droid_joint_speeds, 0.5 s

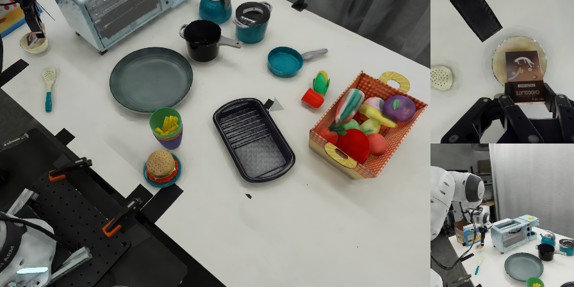R joints 34 42 17 -97 -1 137 78, 409 531 64, -16 11 -98, 51 86 2, 46. Camera 215 -359 684, 35 29 -89, 64 -77 0

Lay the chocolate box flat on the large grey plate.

[-0.14, -0.46, 0.05, 0.01, 0.19, -0.49, -0.11, 0.49]
